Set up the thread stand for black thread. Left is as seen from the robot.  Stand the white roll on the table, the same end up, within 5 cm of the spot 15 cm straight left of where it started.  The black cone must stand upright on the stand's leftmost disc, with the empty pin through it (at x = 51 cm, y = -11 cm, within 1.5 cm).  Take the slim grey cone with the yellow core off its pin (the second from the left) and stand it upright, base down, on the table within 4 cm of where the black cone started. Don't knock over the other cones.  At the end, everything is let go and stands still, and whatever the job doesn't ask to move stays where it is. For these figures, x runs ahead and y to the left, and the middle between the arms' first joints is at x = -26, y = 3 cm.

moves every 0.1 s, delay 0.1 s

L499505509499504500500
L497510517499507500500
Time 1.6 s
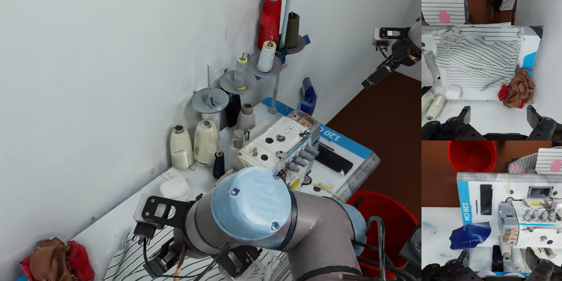C544 R612656471467588533433503426088 L485652338463586534433500426088

L494520535497515500500
L492529551496522499500
L490537565495529499500
L489543576494533499500
L488547582493536499500
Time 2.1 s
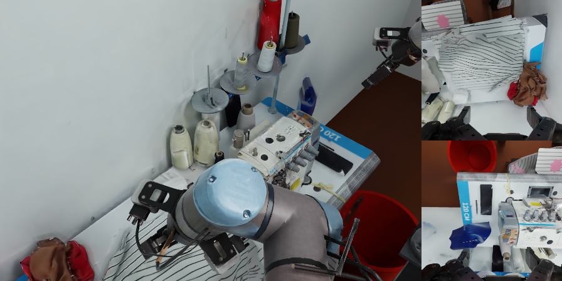C544 R612656471467588533433503426088 L482659351470588537419498441088

L488549585493537499500
L487549587493537500500
L487549588493538500500
L487550588493538500500
L488550588493538500500
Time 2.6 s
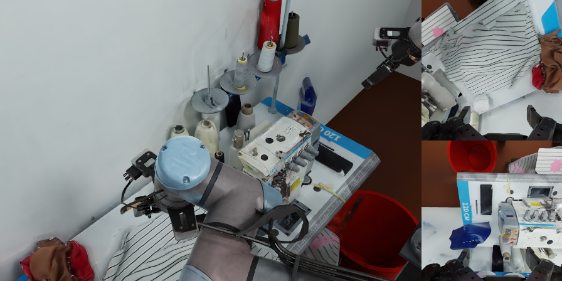C544 R612656471467588533433503426088 L478674376486591539403495477088

L488550588493538499500
L487550588493538499500
L487550588493538499500
L487550587493538499500
L487551587493538499500
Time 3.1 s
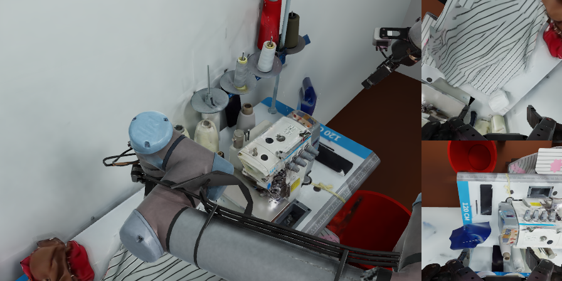C544 R612656471467588533433503426088 L474689403502594534401496517088

L487551587493538499500
L487556583493537499500
L488560579494537500500
L489567566495533501500
L490572555496529501500
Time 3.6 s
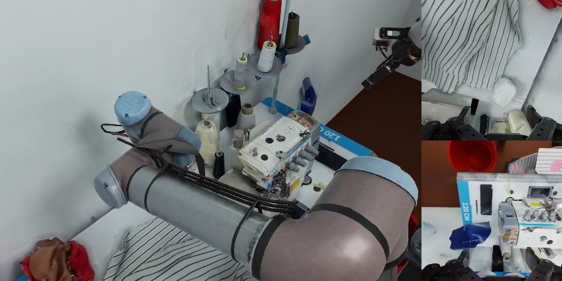C544 R612656471467588533433503426088 L469705428514596524415499553088

L492564541497522501500
L494555530497517501500
L496538519498511501500
L497523511499507501500
L498513506500504501500
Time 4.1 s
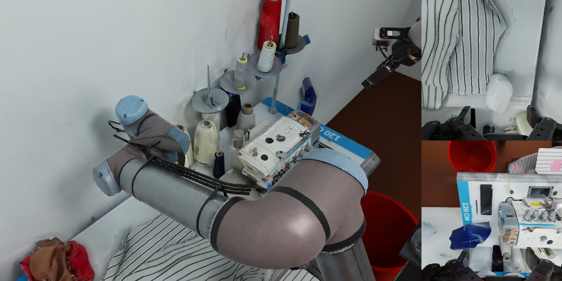C544 R612656471467588533433503426088 L467722438518597518427501569088

L499506503
L499503502
L500502501
L500501501
hold
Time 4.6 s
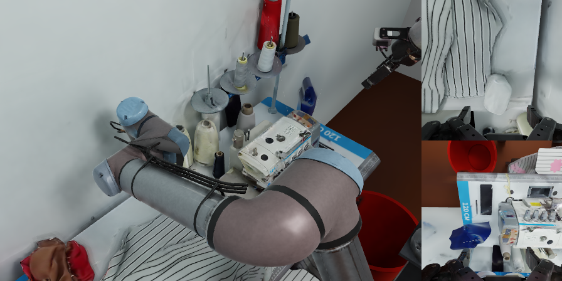C544 R612656471467588533433503426088 L467723439517597518429500570088

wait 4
L501506501499503500500
L502513503498507501500
L504526506497514503500
L505537509496520505500
L506543509497520504500
L506545509497517504500
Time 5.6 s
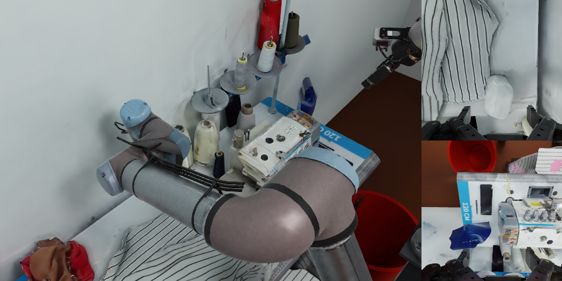C544 R612656471467588533433503426088 L468730440517598513438500578088

L506545508498512503500
L506544507499507502500
L506541505499504501500
L506537504
L504527503500501500460
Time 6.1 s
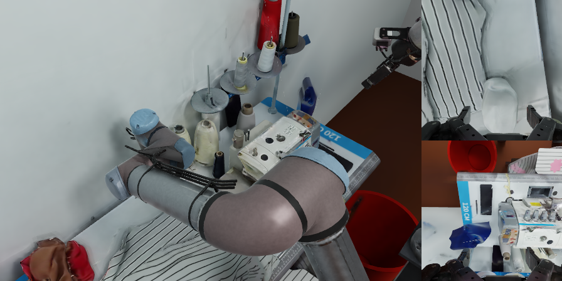C544 R612656471467588533433503426088 L470743442516598510446500584088

L503518502500500500460
L502510501500500500460
L501505501
L501503500500500500460
L500501500500500500460
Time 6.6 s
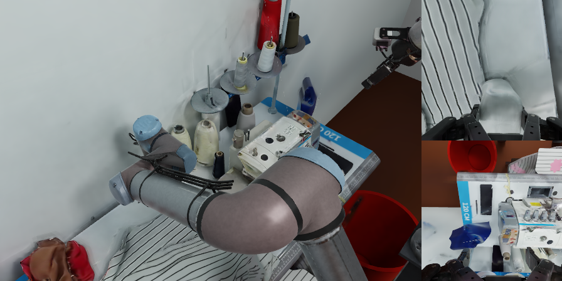C544 R612656471467588533433503426088 L471747443516598510446500584053

L501501500500500500460
L500501500500500500460
L500501500500500500460
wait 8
L499490498
L498480497
L490470491
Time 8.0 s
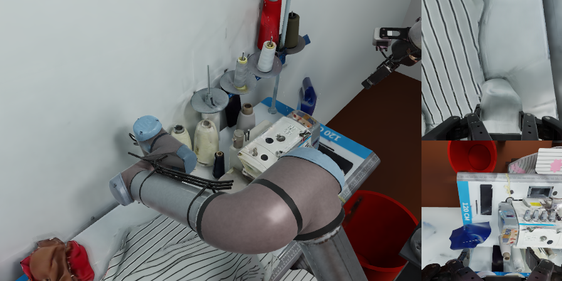C544 R612656471467588533433503426088 L471747443516598510446501584053

L482460486500501500490
L464464475501503500490
L449473465501505500490
L436482455501507500490
L427488449501508501490
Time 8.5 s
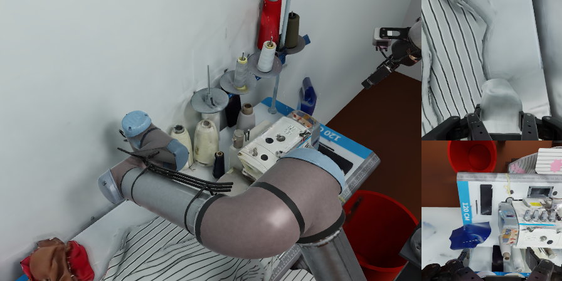C544 R612656471467588533433503426088 L464740437517598509448501585053

L430495451500507501490
L436502454500507501490
L451516464500505500490
L464526473
L478528483
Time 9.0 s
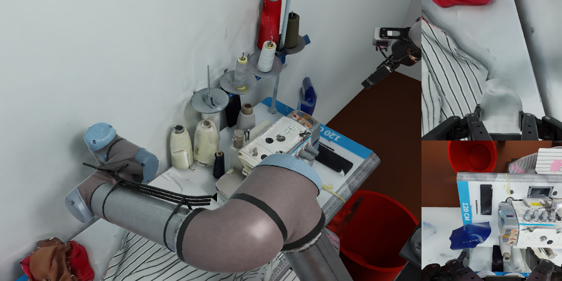C544 R612656471467588533433503426088 L444740422517598508454501589053

L486527490
L493520494500500500535
L496513496500500500535
L498507498500500500535
L498503499500500500535
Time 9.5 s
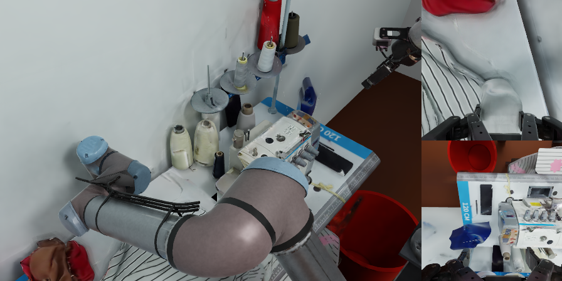C544 R612656471467588533433503426088 L441747420517598508455500589058

L499501499500500500530
L499500499500500500515
hold
hold
hold
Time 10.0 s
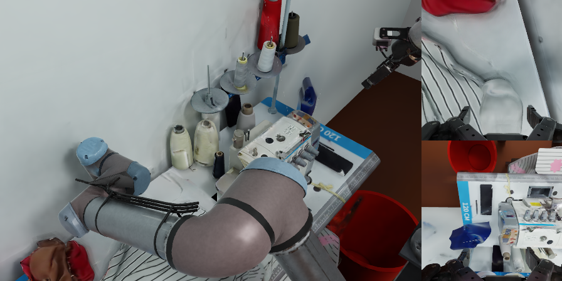C544 R612656471467588533433503426088 L441747420518598508455501589088

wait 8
L498490500
L497480499
L496459500501500499500
L496440501502500498500
L506432509504499493500
L516430517506499489500
L534444530509498483494
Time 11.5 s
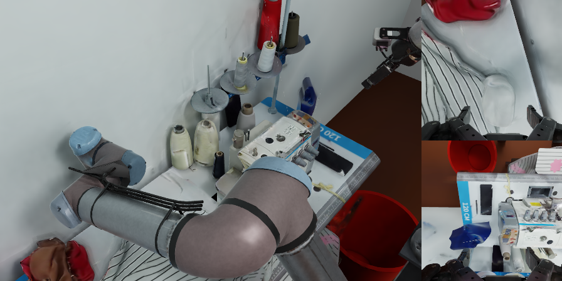C544 R612656471467588533433503426088 L441733420521597510455501589088

L550458542511498479494
L563472552514498475488
L572481559515498472488
L577488562516498470487
L579491564516498469488
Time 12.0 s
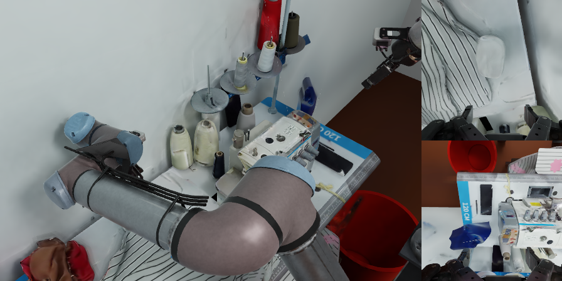C544 R612656471467588533433503426088 L458722435543587523453500588077

L580495564516498469488
L581498563516498470489
L577510557514498473494
L574521551512498476495
L561525540509498482500
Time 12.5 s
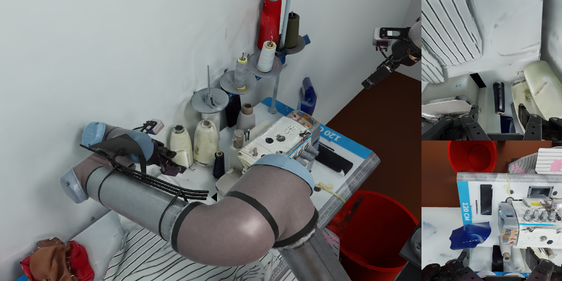C544 R612656471467588533433503426088 L481722453566565537451500587065

L549526531507499486500
L533520520505499491500
L520514512503499494500
L511509506502500497500
L505505503
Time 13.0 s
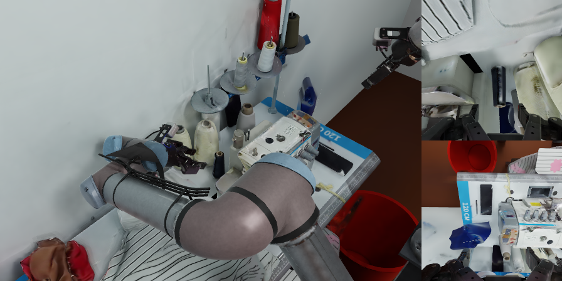C544 R612656471467588533433503426088 L492727461572555541450500587065

L503504501
L501503501
L501503500
hold
hold
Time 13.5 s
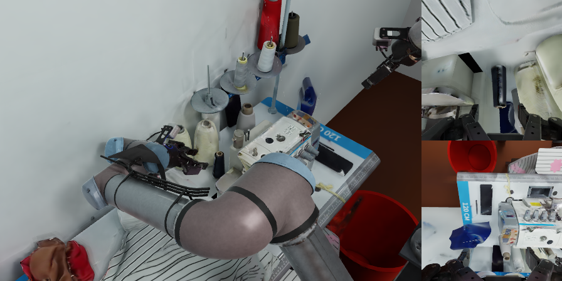C544 R612656471467588533433503426088 L494728461573554542450500587065

hold
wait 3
L506504506501499498491
L512510513502498495491
L519516518503497493483
L524520522504496492483
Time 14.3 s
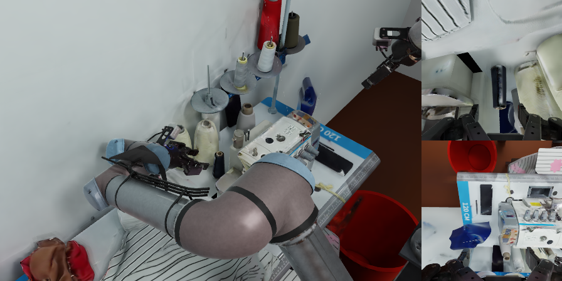C544 R612656471467588533433503426088 L495729462573553543450500587061

L525520521503497494490
L525520519503498496492
L524518517502499498500
L523518515
L522517514
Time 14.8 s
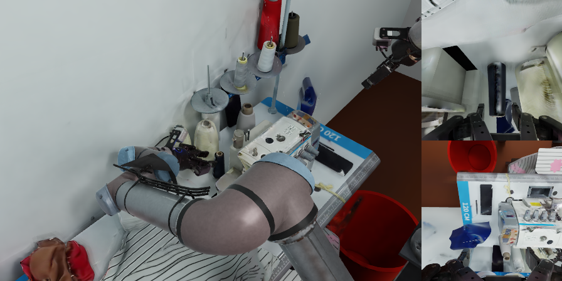C544 R612656471467588533433503426088 L502736469575547546448500585047

L521516513
L515512509500500499460
L510508506500500499460
L506504503500500499460
L503502502
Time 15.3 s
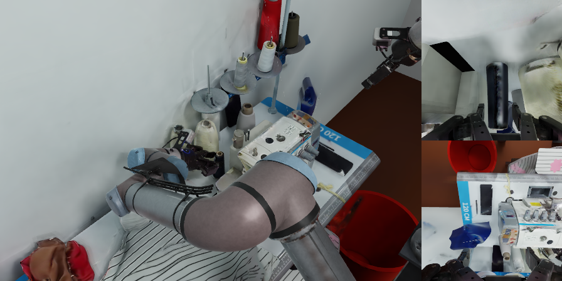C544 R612656471467588533433503426088 L507739472575547546448500585035

L502501501500500500466
L501501501499500500466
L500501500499500500466
hold
hold
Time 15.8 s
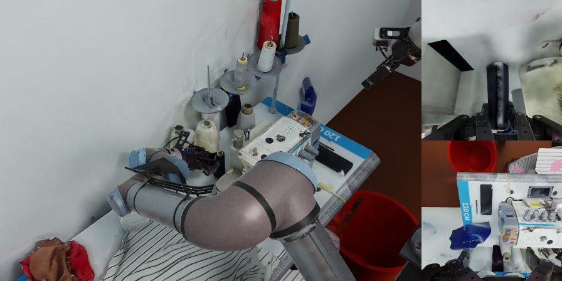C544 R612656471467588533433503426088 L508739472575547547447500585034

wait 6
L500490499
L499480499
L494459495500496500490
L488438491501493500490
L482420488501487500490
L479410484501482500490
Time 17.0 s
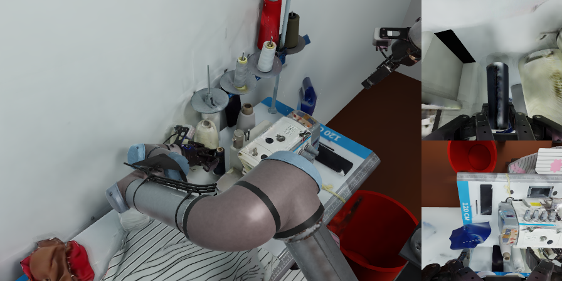C544 R612656471467588533433503426088 L506730471574547549445501583034

L482402487501477500490
L485397490501472500490
L490395494501469499490
L493393496501467499490
L496392498502466499490
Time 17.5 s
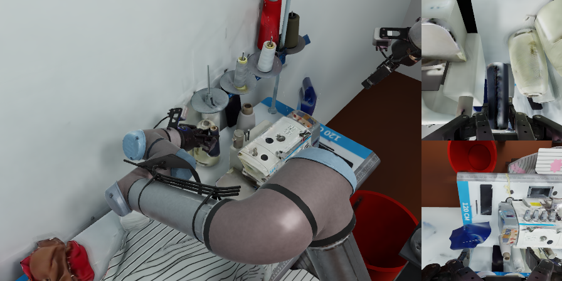C544 R612656471467588533433503426088 L502701468558547567424501565034

L498392499502465499490
L502392500502466499490
L505392500502468499490
L507391501503469499490
L509391501503470499490
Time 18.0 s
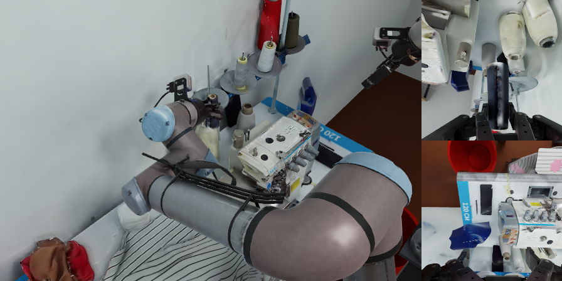C544 R612656471467588533433503426088 L502670469532546583407501536034

L508393505503470499490
L508394508503469499490
L502409525503473500490
L497424540502476500490
L490448557502481500490
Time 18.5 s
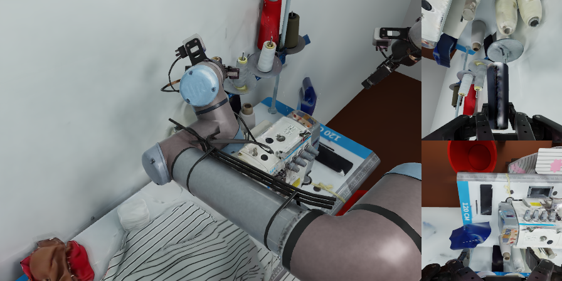C544 R612656471467588533433503426088 L504642473506544590400502506034

L485469569502485500490
L485484565501489500490
L486493557501492500490
L490496539500495500490
L493498524500497500490
